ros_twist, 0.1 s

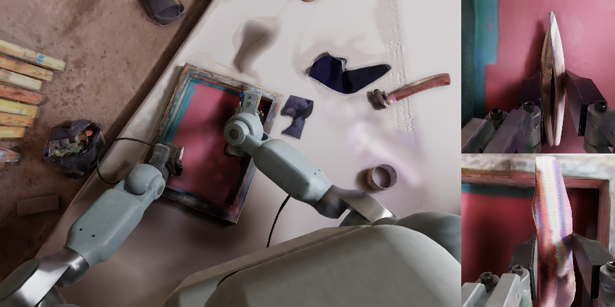R 481 -152 81, 43 -26 -87, -51 -86 0, 29. L 412 127 19, 31 -25 -92, -63 -78 0, 18. Camera 129 35 1206, 21 -7 -98, -32 -95 0

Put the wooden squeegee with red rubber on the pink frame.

right_twist: {linear: {x: 0.059, y: 0.137, z: 0.001}, angular: {x: -0.01, y: 0.00, z: 0.02}}
right_gripper: {position: 0.000}
left_twist: {linear: {x: -0.011, y: -0.002, z: -0.005}, angular: {x: 0.01, y: 0.02, z: 0.00}}
left_gripper: {position: 0.000}
